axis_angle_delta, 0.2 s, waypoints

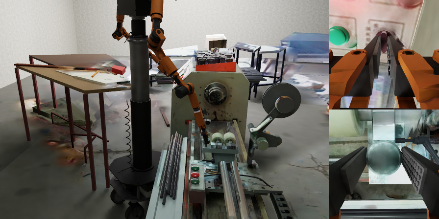R 14 -747 254, 25 -21 -95, -63 -77 0, 45. L 500 273 336, 56 -44 -71, -62 35 -70, 8. Base. Camera -1006 -1878 988, 51 79 -34, 84 -54 0

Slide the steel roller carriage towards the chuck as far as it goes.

right position: 0.1 -0.1 0.1; rotation: -0.23 -0.53 -0.82 0.1; gripper: 4.7
left position: 0.0 0.0 0.0; rotation: 0.55 -0.43 -0.71 3.5; gripper: 2.6
base: 0.0 0.0 0.0
